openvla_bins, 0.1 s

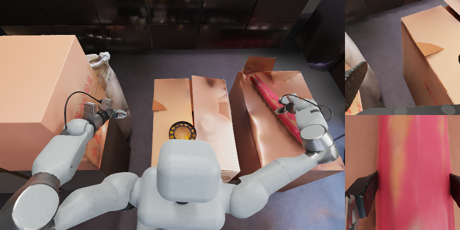R 719 -47 1274, 15 -2 99, 85 -51 -14, 75. L -268 -47 974, 27 -34 90, 95 27 -18, 100. Camera 1861, 1 -51 -86

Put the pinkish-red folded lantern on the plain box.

128 128 128 128 127 128 255 128 128 128 128 128 128 255
